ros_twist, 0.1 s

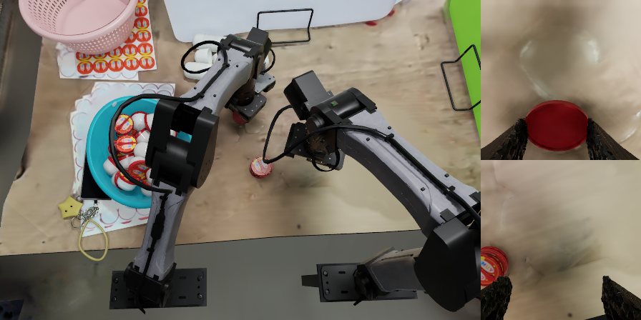R 268 -116 107, 12 -5 -99, -33 -94 1, 72. L 421 31 13, -1 0 -100, -67 -74 1, 48. Camera 14 44 815, 33 0 -94, -3 -100 -1

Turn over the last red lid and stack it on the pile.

right_twist: {linear: {x: 0.000, y: 0.000, z: 0.000}, angular: {x: 0.00, y: 0.00, z: 0.00}}
right_gripper: {position: 0.074}
left_twist: {linear: {x: 0.000, y: 0.000, z: 0.000}, angular: {x: 0.00, y: 0.00, z: 0.00}}
left_gripper: {position: 0.037}
